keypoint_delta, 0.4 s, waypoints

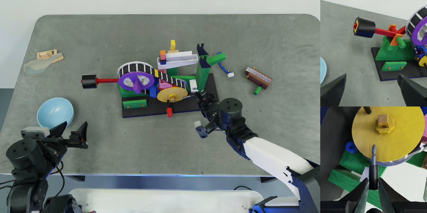R 124 727 384, -45 41 80, -40 -89 23, 12. L -261 650 246, 26 43 86, 95 -29 -13, 69. Camera 851, -1 90 43, 100 1 0

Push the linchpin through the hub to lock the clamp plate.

R489499501488476506498496498 L500500500504499500495501501
